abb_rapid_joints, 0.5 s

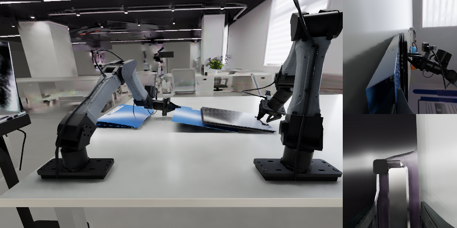R joints -22 104 56 -17 -20 -8, 381 -405 29, 49 17 -86, -12 -96 -26, 43. L joints -15 146 95 26 69 -62, 499 12 60, 6 -99 -16, -6 -16 99, 1. Camera -408 8 307, 95 5 -30, 4 -100 -3
T_ROB_R: MoveAbsJ [-22.3,104.1,55.7,-17.0,-19.9,-7.5], vmax, fine, tool0;
T_ROB_R: g_MoveTo 43.0;
T_ROB_L: MoveAbsJ [-15.3,146.5,94.7,26.0,69.1,-62.0], vmax, fine, tool0;
T_ROB_L: g_MoveTo 1.4;

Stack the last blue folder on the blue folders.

T_ROB_R: MoveAbsJ [-21.5,104.9,55.8,-16.8,-18.0,-9.2], vmax, fine, tool0;
T_ROB_R: g_MoveTo 18.9;
T_ROB_L: MoveAbsJ [-15.2,145.7,94.8,26.2,68.5,-61.4], vmax, fine, tool0;
T_ROB_L: g_MoveTo 0.0;
